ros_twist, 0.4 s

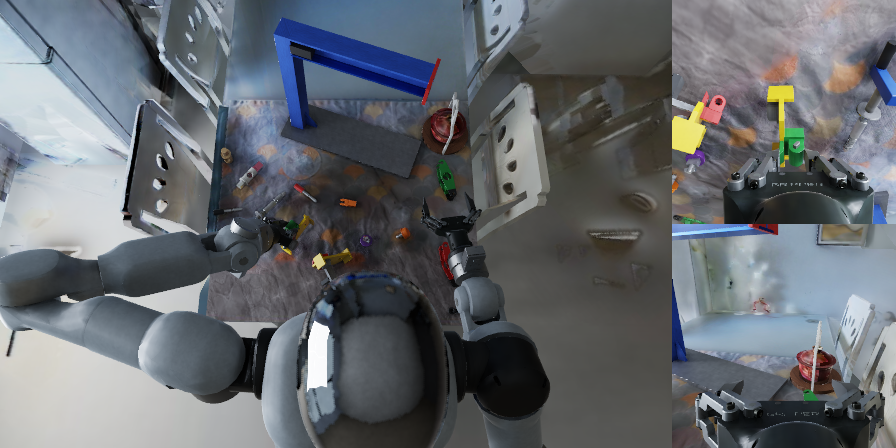R 423 -230 161, 95 13 -27, 14 -99 1, 102. L 350 161 90, 42 -28 -86, 56 83 0, 29. Camera -8 28 1217, 31 1 -95, 2 -100 -1

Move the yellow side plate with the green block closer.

right_twist: {linear: {x: 0.000, y: 0.000, z: 0.000}, angular: {x: 0.00, y: 0.00, z: 0.00}}
right_gripper: {position: 0.102}
left_twist: {linear: {x: 0.019, y: -0.013, z: -0.010}, angular: {x: 0.00, y: -0.01, z: 0.17}}
left_gripper: {position: 0.000}
